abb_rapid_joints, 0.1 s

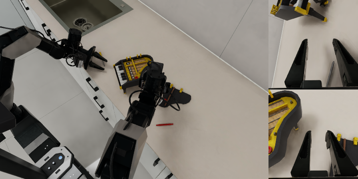R joints 18 112 -77 -9 3 -4, 499 -171 119, 83 35 -43, 40 -92 3, 21. L joints -11 124 -66 -32 -56 83, 441 101 44, 29 -92 -25, -57 4 -82, 42. Camera 96 -385 750, 40 33 -85, 63 -77 -1
T_ROB_R: MoveAbsJ [17.9,112.2,-77.3,-8.8,3.5,-4.4], vmax, fine, tool0;
T_ROB_R: g_MoveTo 21.3;
T_ROB_L: MoveAbsJ [-10.9,123.5,-65.6,-32.0,-56.0,83.3], vmax, fine, tool0;
T_ROB_L: g_MoveTo 42.3;

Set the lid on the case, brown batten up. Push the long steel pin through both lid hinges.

T_ROB_R: MoveAbsJ [15.5,111.6,-66.1,-20.9,1.2,-2.5], vmax, fine, tool0;
T_ROB_R: g_MoveTo 21.2;
T_ROB_L: MoveAbsJ [-8.8,124.5,-70.4,-23.7,-57.2,81.9], vmax, fine, tool0;
T_ROB_L: g_MoveTo 42.7;
